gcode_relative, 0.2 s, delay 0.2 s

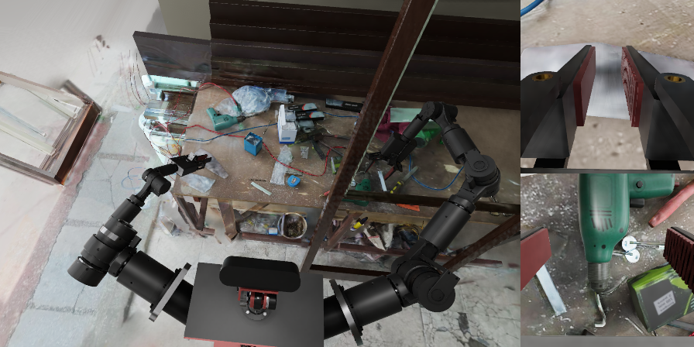R 534 -471 149, -23 21 -95, 23 96 15, 84. L 613 315 27, 66 -43 -62, -54 -84 0, 20. Camera -127 1 1255, 48 3 -87, 9 -100 2

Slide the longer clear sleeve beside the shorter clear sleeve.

T1 G91 G1 X0.0 Y0.0 Z0.0 A0.0 B0.0 C0.0 S85.2
T2 G91 G1 X-3.4 Y7.7 Z6.0 A0.0 B0.0 C0.0 S18.1
